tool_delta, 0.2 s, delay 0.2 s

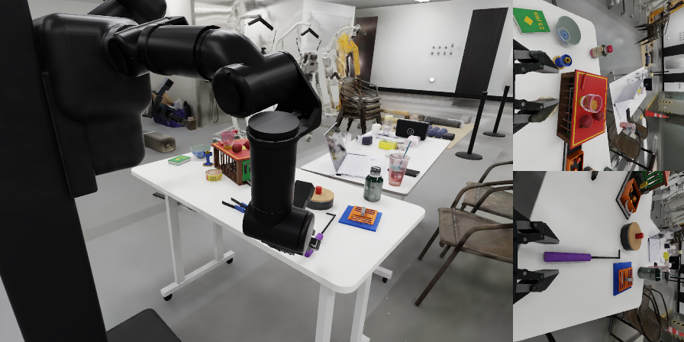R 135 488 722, 39 65 66, 87 -1 -50, 42. L -310 291 1327, 68 57 46, 56 0 -83, 42. Camera 542, 0 36 93, 100 0 0

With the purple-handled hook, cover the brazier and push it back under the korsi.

R500501509500500500501 L500500500500500500501
